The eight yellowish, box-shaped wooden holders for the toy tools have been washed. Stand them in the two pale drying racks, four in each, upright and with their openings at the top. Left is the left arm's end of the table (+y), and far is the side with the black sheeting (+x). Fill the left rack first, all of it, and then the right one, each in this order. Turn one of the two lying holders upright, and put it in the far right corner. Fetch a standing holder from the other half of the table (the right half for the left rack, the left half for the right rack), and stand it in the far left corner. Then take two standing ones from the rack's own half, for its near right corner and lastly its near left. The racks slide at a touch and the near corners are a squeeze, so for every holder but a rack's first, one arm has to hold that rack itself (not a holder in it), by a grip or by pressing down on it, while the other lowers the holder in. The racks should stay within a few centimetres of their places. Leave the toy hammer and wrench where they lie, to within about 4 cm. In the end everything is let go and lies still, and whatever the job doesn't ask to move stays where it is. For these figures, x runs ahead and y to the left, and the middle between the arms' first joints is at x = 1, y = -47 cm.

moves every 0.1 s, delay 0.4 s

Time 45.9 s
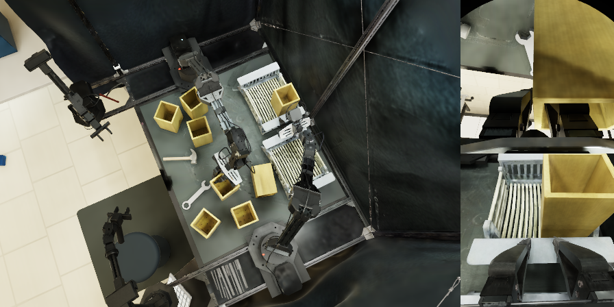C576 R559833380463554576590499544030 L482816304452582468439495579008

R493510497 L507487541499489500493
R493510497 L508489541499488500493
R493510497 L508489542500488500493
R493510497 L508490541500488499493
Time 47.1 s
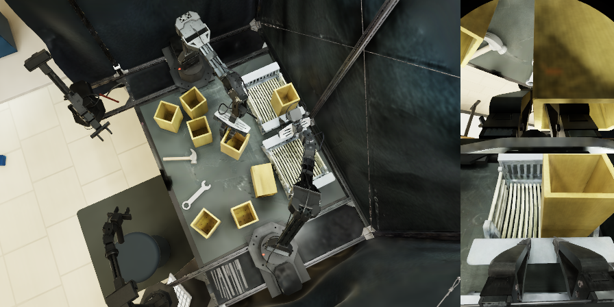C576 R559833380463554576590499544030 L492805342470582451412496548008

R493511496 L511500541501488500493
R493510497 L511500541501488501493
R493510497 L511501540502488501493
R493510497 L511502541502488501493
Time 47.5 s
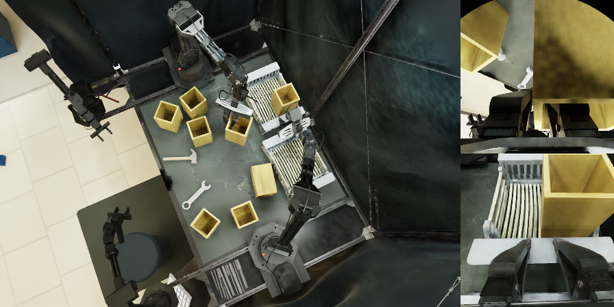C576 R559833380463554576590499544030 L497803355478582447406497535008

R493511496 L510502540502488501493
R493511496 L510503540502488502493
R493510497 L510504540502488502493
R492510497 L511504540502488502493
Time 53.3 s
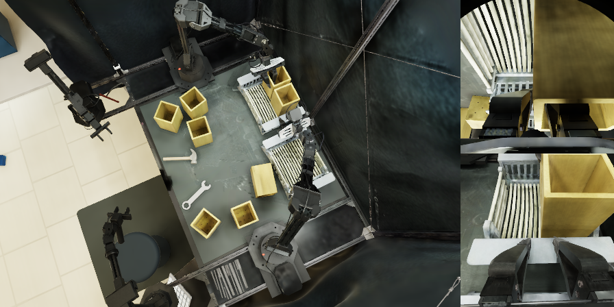C576 R559833380463554576590499544030 L547823410523582447409499459008

R493511496 L498507504
R493510496497498500500 L497505503
R493511496497499500500 L497505504
R492510497497498500500 L497505504
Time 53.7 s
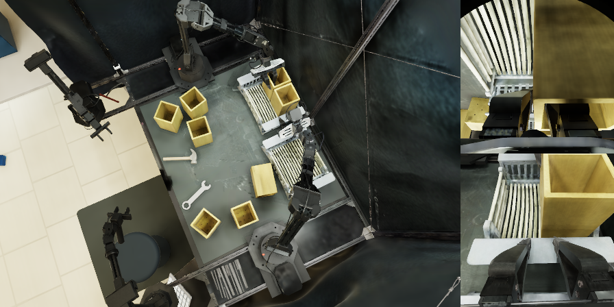C576 R559833381463553576590499544030 L548825410522582447409498459008

R493510497 L497504504
R493510496 L498503503
R493512496497498500500 L498502502
R493511496
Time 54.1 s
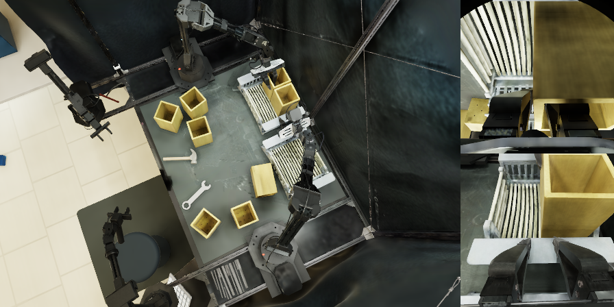C576 R559833381463553576590499544030 L548826410522582447409498459007

R493511496497498500500
R493511496497498500500
R493511496 L500500500500499500514
R493512496 L499500500500500500511
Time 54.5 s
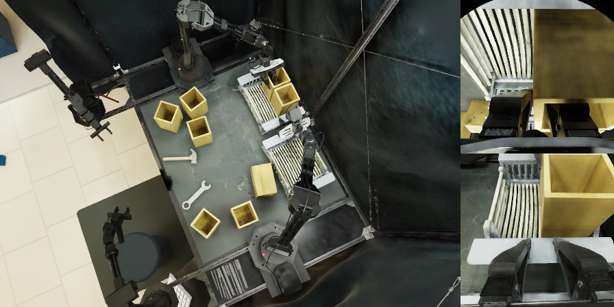C576 R559833381463554576590499544030 L547827411522582447409498459008

R493511496 L500499500500500500508
R493512496 L499499499
R493511496 L499487499500500500508
R493511496 L500476499500500500508
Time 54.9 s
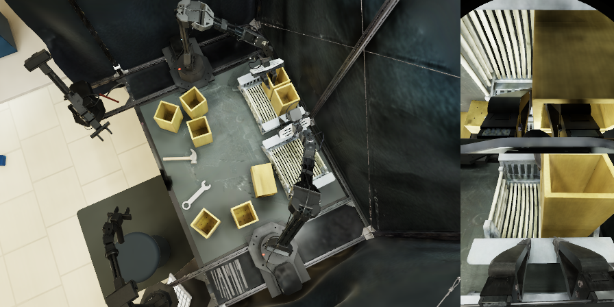C576 R559833381463554576590499544030 L547827411522582447409498459014

R493511496 L501465499500501499505
R494510496 L502461498501502498500
R493512496 L494464495505505498515
R493511496 L488467492509508498514
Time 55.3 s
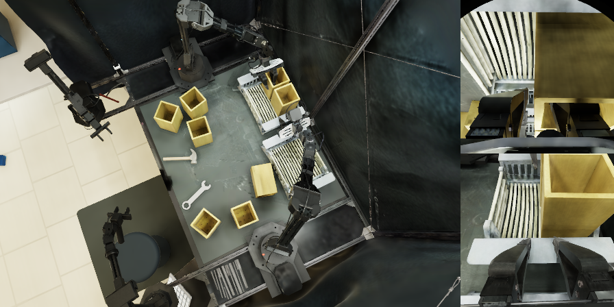C576 R559833381463554576590499544030 L547826411521583448409497459023

R493511496 L476474485510510498508
R493511496 L469480482511511499500
R493511496 L465486482510510499500
R493511496 L461491482510510500500
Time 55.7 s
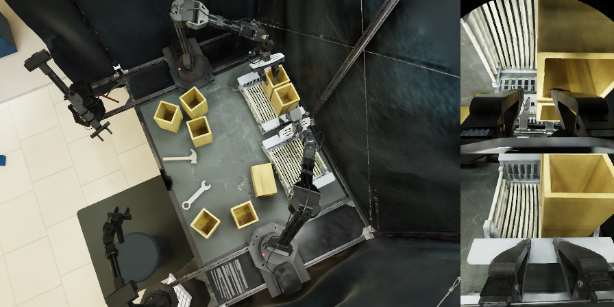C576 R559833381463554576590499544030 L545816412520584450408498460035

R493511496 L461495483510509500500
R493511496 L460498483510509501500
R493511496 L460499483509509501500
R493511496 L460500484509509501500
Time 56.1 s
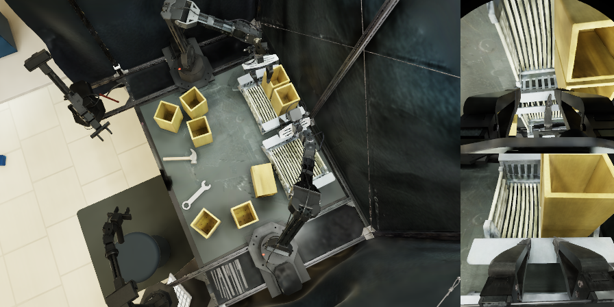C576 R559833381463554576590499544030 L534810407515590459404503471039

R493511496 L460501484509509501500
R493511496 L460502484509509501500
R493511496 L460502485508508500500
R493511496 L460502486508508500500
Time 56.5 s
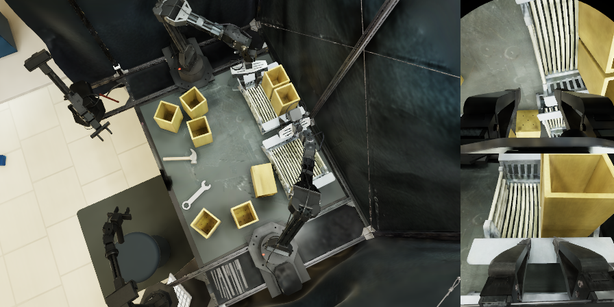C576 R559833381463554576590499544030 L521809401511594468402504480039

R493511496 L460503486509509501500
R493511496 L460504487509509501500
R493511496 L459503486509509501500
R493512496 L460504487509508501500
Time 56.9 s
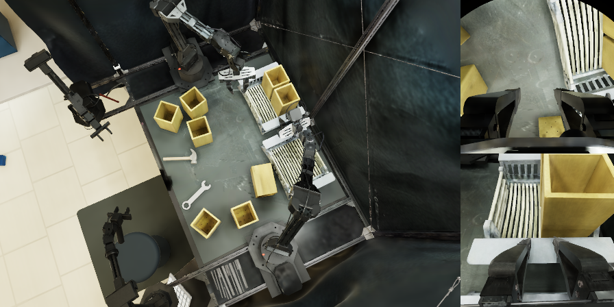C576 R559833381463554576590499544030 L507809396508597476401505489039

R493511496 L460504487509509500500
R493511496 L460504487508509500500
R493512496 L460505488509509500500
R493511496 L460505488509508501500
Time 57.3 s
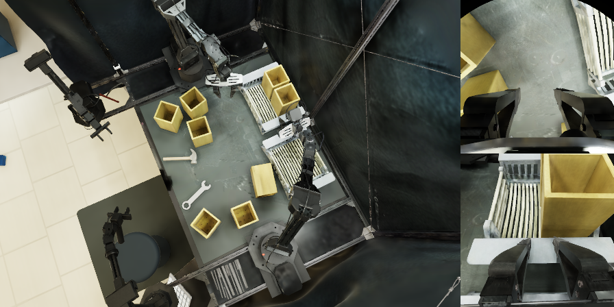C576 R559833381463554576590499544030 L493810391505599485400504498039

R493511496 L460505487509508500500
R493512496 L460504486508508500500
R493511496 L461504485508508500500
R493511496 L461504486508508500500
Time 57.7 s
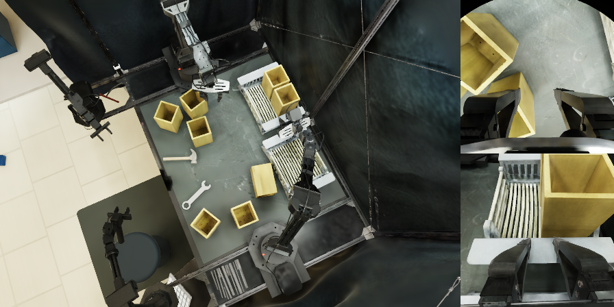C576 R559833381463554576590499544030 L479810388503600493400504507039

R493510496 L460504486508508500500
R493511496 L460505486508508500500
R493511496 L460506486508508500500
R493511496 L463506488507507500500
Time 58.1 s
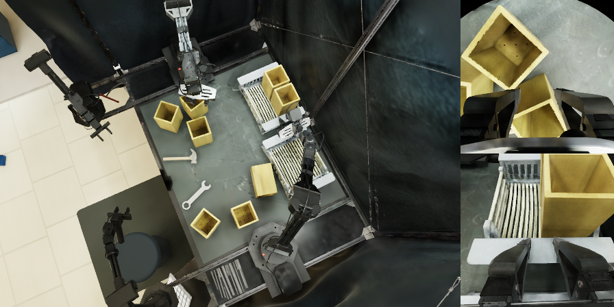C576 R559833381463554576590499544030 L465812384502600502401502515039

R493511496 L472505490505505500500
R493512496 L476504492504505500500
R493511496 L479504492504504500500
R493511496 L480504493503504500500
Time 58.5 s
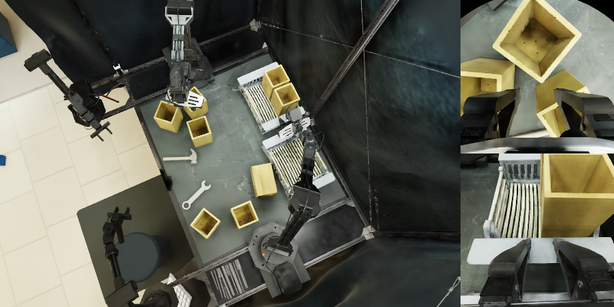C576 R559833381463554576590499544030 L452814381503599511403500523039

R493511496 L482503494503503500500
R493511496 L487502495502502500500
R493511496 L489502496502502500500
R493511496 L490502496502502500500
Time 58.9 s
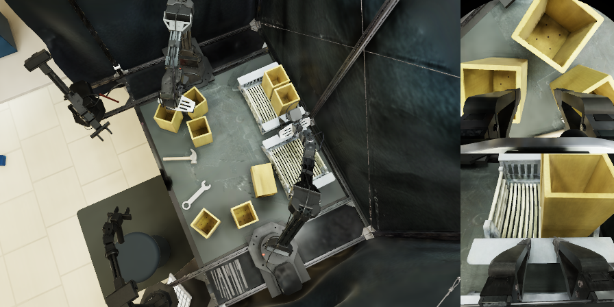C576 R559833381463554576590499544030 L444816379503599516404499528039

R493511496 L488502496502502500500
R493511496 L488502496502503499500
R493511496 L488501496502503499500
R493511496 L491501497
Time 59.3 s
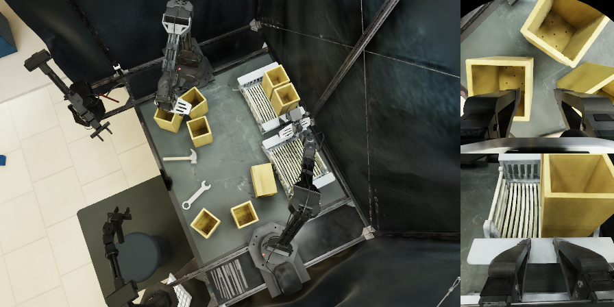C576 R559833381463554576590499544030 L441817378503598518404498529039

R493511496 L494500497
R493511496 L495500497
R493511496 L496500498
R493511496 L496499498
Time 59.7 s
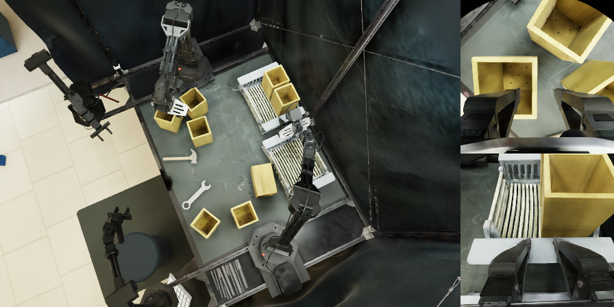C576 R559833381463554576590499544030 L438817377504598519405498531039

R493511496 L496500498
R493511496 L497500498
R493511496
R493511496
R493511496
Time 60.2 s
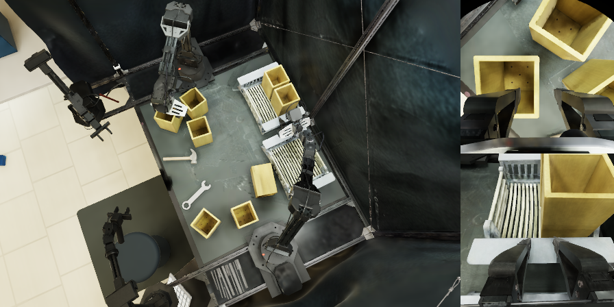C576 R559833381463554576590499544030 L437817377504598520405498532039

R493511496
R493511496 L500515500
R493510497 L500530500
R493511496 L500528502
R493511496 L501531503
R493512496 L501537504
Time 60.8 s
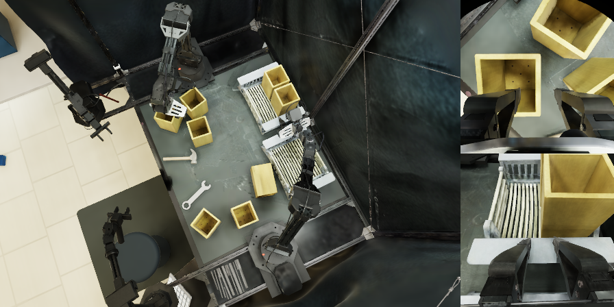C576 R559833381463554576590499544030 L436818376505598520405498532039

R493511496 L501530504
R493511496 L501519504
R493511496 L501510504
R493511496 L502506504
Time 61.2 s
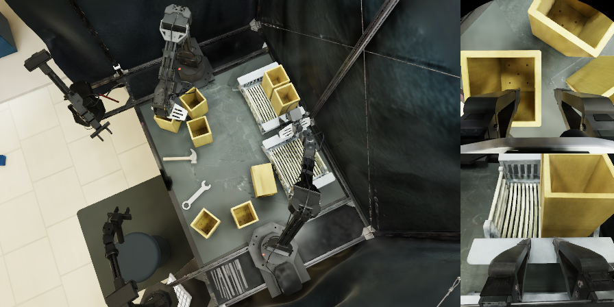C576 R559833381463554576590499544030 L436827376505598519405498532039

R493511496 L501504504
R493510497 L501502505
R493511496 L501501504
R493512496 L501500503501500501461
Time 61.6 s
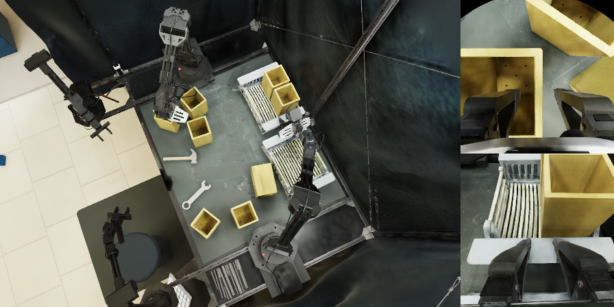C576 R559833381463554576590499544030 L436833375505598519405498532039

R493511496 L501500503500500501461
R493512496 L501500502500500500475
R493511496 L501500502500500500494
R493511496 L501500502500500500493
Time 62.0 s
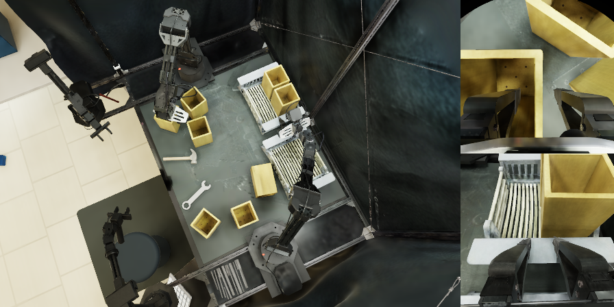C576 R559833381463554576590499544030 L436833376505598519405498532032

R493511496 L501500502500500500493
R493511496 L501485501
R493511496 L501471501
R493511496 L500453500
R493511496 L500442496
R493511496 L500457496
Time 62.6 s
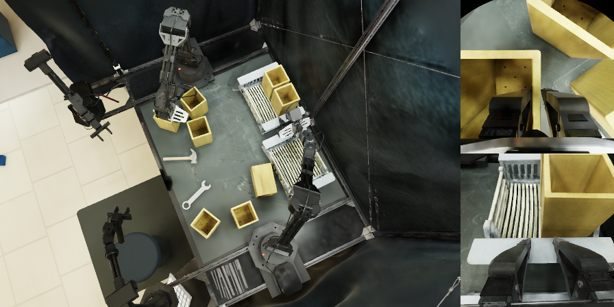C576 R559833381463554576590499544030 L436833376505598520405498532008

R493511496 L499476496
R493511496 L499490496
R493511496 L500493495
R493511496 L499494496
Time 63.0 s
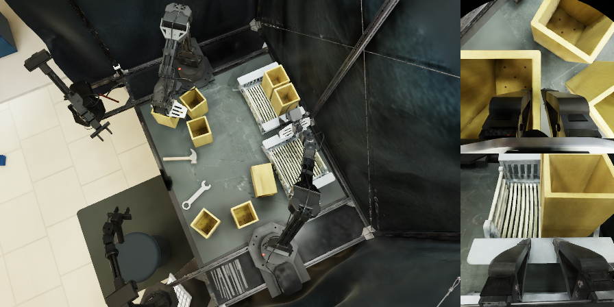C576 R559833381463554576590499544030 L437820378505598521405498532008

R493511496 L499494496
R493511496 L499495497
R493511496 L499497498
R493510496
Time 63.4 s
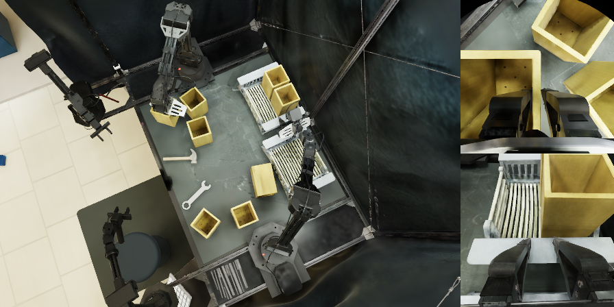C576 R559833381463554576590499544030 L437817377505598521405497532008

R493511496
R493511496
R493511496
R493511496 L499490495500506500493
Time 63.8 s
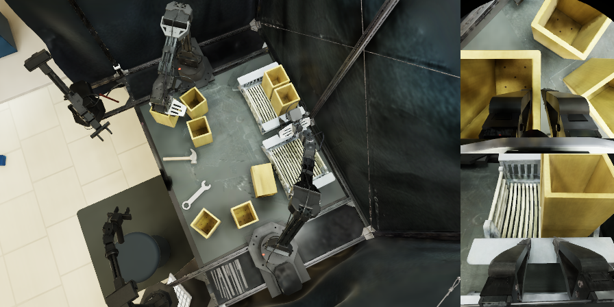C576 R559833381463554576590499544030 L436816377504598520405498532008

R493511496 L499479491500512501493
R493511496 L499471487500516501493
R493511496 L499468486500518500493
R493511496 L502467487501520500493
R493511496 L505468488501521499493
R493511496 L512471492501521499493
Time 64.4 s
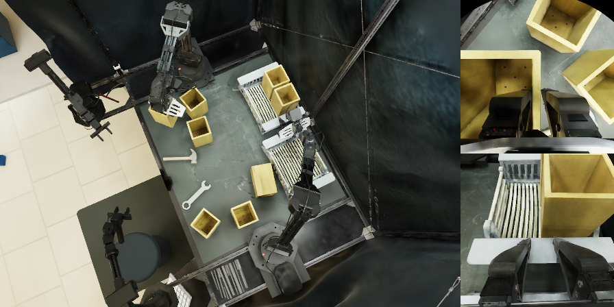C576 R559833381463554576590499544030 L436810375505598518409497541008

R493511496 L518474495501521499493
R493510496 L526480498502520499493
R493511496 L532484500501519498493
R493511496 L537491503500519498493
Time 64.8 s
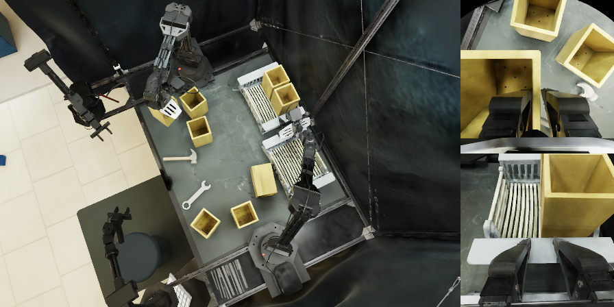C576 R559833381463554576590499544030 L437798371508599515423497564008

R493511496 L539495505500520498493
R493511496 L542500506500520498493
R493511496 L543502507500520498493
R493510497 L543503508500519498493
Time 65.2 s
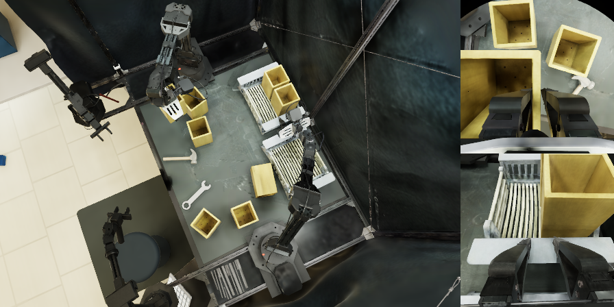C576 R559833381463554576590499544030 L444791370513598513445496583008

R493511496 L543503509501519499493
R493512496 L543504509501519499493
R493512496 L543504509501519499493
R493512496 L543505509500519498493
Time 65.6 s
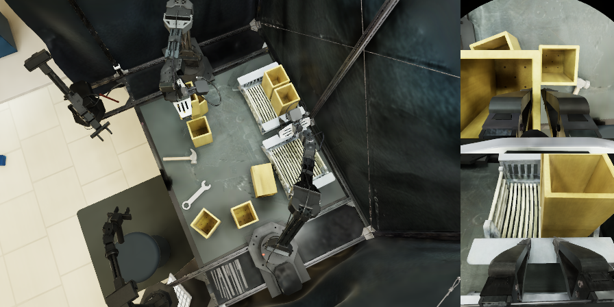C576 R559833381463554576590499544030 L457789372516598507470498595008

R493512496 L543506509500520499493
R493512496 L542509508500520499493
R493510496 L542510508501519499493
R493511496 L541512508500519499493
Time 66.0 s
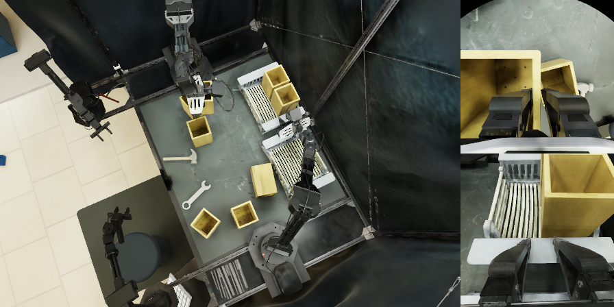C576 R559833381463554576590499544030 L471789374517598502496498600008

R493511496 L540514507500520500493
R493511496 L540515507500520500493
R493511496 L539517507501519500493
R493511496 L539519506501520500493
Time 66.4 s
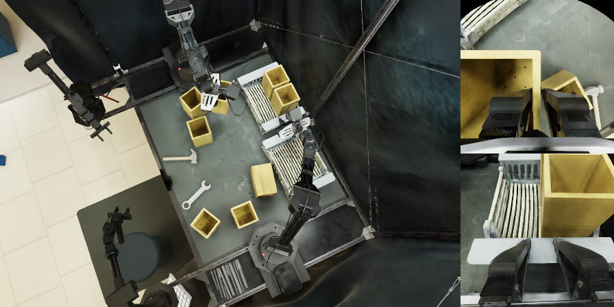C576 R559833381463554576590499544030 L485791377518598497524499597008

R493511496 L539521506501520500493
R493511496 L539522506501520500493
R493511496 L539522507501519501493
R493511496 L539522507501519501493
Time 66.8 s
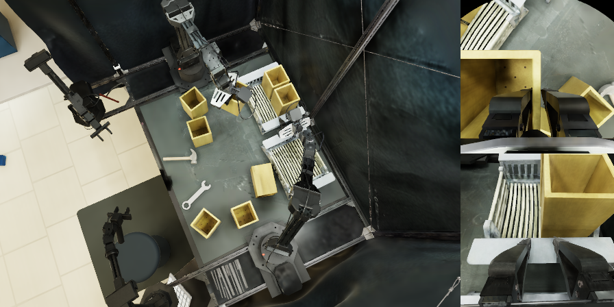C576 R559833381463554576590499544030 L498793380517598491550500587008

R493511496 L536520505500517501493
R493511496 L528513502499512500493
R493511496 L523511501499510500493
R493511496 L521510500499509500493
